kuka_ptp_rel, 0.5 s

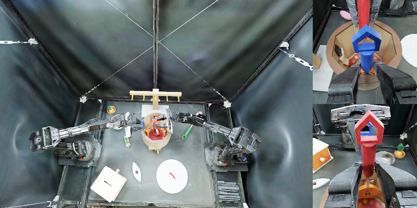R joints -34 -5 32 108 41 -122, 142 -4 283, -10 98 -17, 99 11 2, 17. L joints 24 -20 36 -40 19 47, 130 68 255, 13 -84 -53, -99 -14 -1, 17. Camera -204 -17 1252, 44 0 -90, 3 -100 1

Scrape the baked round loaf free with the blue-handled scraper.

R: PTP_REL {A1 0.08, A2 0.60, A3 -0.26, A4 -0.55, A5 -0.07, A6 0.81}
R: GRIP(0.0)
L: PTP_REL {A1 0.05, A2 0.01, A3 0.02, A4 -0.15, A5 0.00, A6 0.17}
L: GRIP(0.0)
